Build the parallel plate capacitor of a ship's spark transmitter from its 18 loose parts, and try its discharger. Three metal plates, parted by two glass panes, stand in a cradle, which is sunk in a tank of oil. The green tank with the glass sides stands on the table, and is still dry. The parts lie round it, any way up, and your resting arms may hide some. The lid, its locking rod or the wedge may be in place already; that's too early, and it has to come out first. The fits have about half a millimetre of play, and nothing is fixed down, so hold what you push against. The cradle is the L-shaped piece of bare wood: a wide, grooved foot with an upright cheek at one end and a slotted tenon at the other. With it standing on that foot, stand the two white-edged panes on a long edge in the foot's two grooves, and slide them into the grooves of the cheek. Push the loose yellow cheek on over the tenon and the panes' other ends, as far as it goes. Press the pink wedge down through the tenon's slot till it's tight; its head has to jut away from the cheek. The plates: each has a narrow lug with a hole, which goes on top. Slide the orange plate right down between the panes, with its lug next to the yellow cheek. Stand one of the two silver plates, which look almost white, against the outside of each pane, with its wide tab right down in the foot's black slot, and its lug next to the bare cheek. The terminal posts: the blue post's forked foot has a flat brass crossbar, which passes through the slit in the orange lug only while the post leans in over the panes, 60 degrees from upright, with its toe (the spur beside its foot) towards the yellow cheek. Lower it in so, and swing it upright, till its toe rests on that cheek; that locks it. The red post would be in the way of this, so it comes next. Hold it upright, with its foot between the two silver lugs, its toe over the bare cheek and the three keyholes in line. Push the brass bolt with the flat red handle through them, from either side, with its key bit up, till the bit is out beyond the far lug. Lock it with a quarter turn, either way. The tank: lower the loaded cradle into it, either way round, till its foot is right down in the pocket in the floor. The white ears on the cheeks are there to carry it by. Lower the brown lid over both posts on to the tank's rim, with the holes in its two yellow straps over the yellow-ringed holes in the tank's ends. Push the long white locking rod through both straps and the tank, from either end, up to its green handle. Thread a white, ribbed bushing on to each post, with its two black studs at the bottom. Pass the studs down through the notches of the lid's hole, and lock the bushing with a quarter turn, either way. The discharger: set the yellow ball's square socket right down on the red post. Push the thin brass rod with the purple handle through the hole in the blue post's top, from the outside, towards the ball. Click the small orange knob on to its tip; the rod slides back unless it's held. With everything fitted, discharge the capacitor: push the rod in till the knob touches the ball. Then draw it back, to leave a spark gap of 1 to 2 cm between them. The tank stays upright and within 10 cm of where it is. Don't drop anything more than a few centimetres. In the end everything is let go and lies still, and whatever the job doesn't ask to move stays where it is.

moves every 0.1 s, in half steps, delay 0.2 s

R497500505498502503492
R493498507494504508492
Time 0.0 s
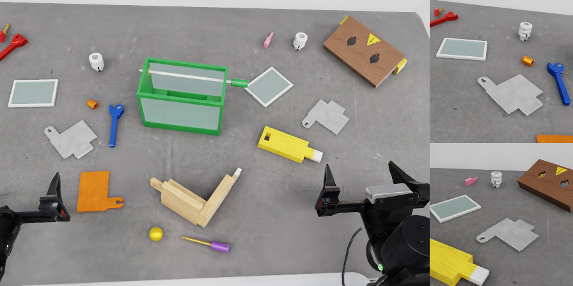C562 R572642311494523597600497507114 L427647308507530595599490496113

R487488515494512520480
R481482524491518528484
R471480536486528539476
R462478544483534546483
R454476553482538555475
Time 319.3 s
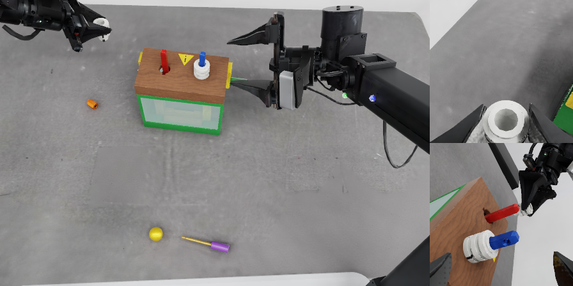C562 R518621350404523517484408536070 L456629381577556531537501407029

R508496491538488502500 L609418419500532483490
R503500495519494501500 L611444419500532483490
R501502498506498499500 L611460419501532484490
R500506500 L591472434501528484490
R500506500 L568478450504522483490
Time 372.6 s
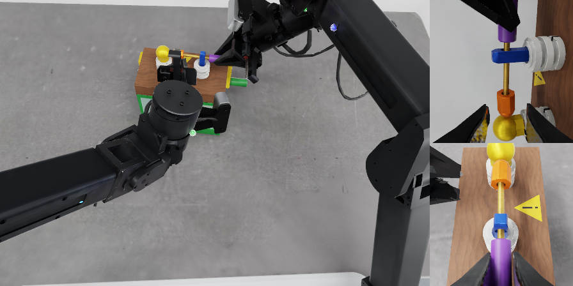C562 R509622357429571506509501600014 L492625352509530595494595470026

R524500497
R522500496
R519500496
R516500499
R513500499
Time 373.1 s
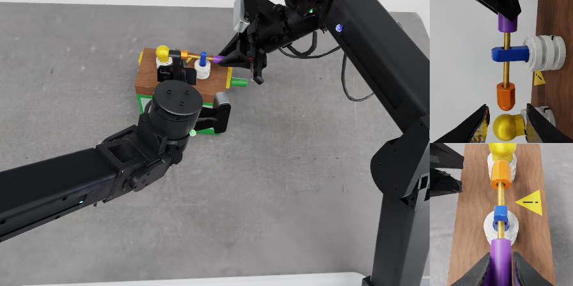C562 R511622356429570506509501600014 L492625352509530595494595470026

R514498497
R513498499
R513500499
R511500498
R508500498
R504500501
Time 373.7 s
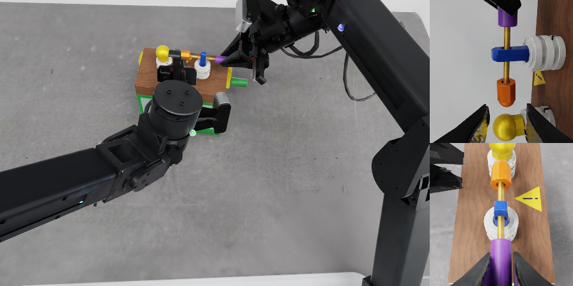C562 R512622356430571506509501600014 L492625352509530595494595470026

hold
hold
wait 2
R500500500500500500514
R500500500500500500514
R498500499500500500511
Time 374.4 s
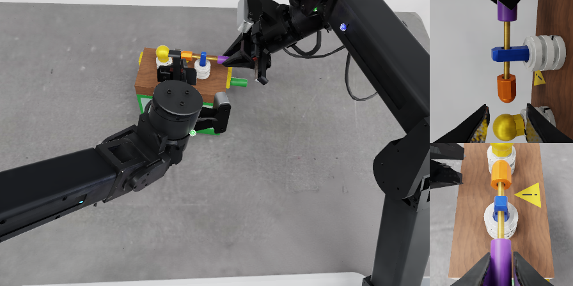C562 R513622356431572506509501600015 L492625352509530595494595470026

R491494499
R491494499
R493494500
R494494501
R500486500
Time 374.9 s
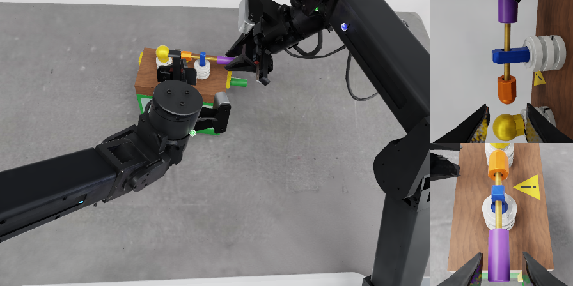C562 R514623356431573506510501599026 L492625352509530595494595470026

R506480499
R519458494
R528440490
R531444490
R526458486
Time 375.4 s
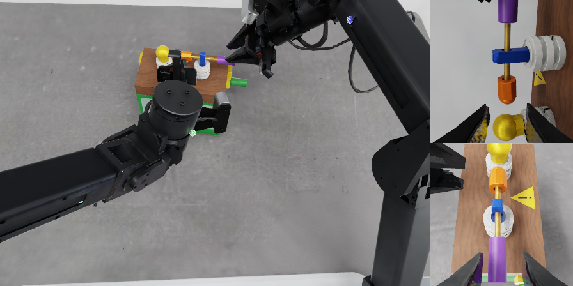C562 R516614357430571508510499599026 L492625352509530595494595470026

R513484487
R505498489
R501504496
R499502497
hold
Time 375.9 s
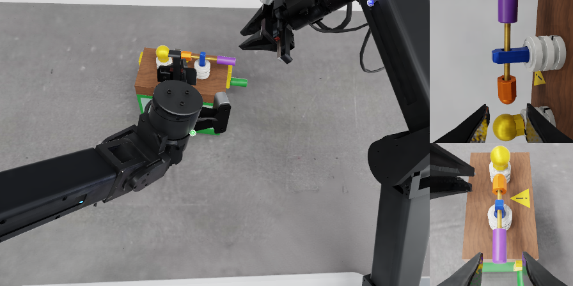C562 R519608356431572507510500600026 L492625352509530595494595470026

R501502496
hold
hold
hold
hold
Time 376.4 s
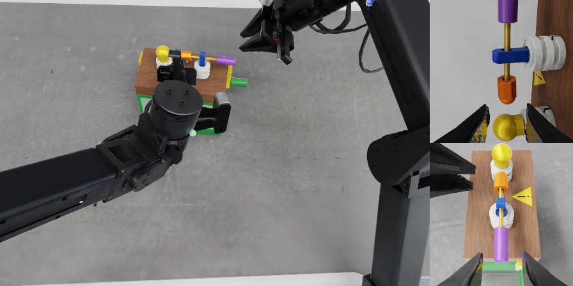C562 R519609356431572506510501600026 L492625352509530595494595470026

hold
hold
hold
hold
hold
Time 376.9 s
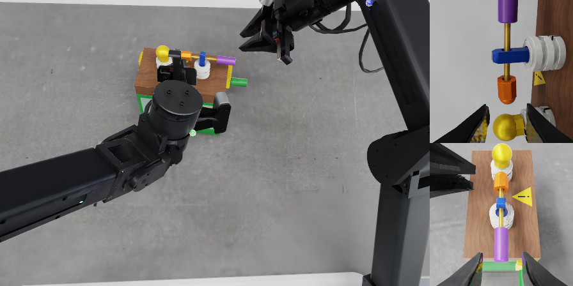C562 R519609356431572506510501600026 L492625352509530595494595470026

hold
hold
hold
hold
hold
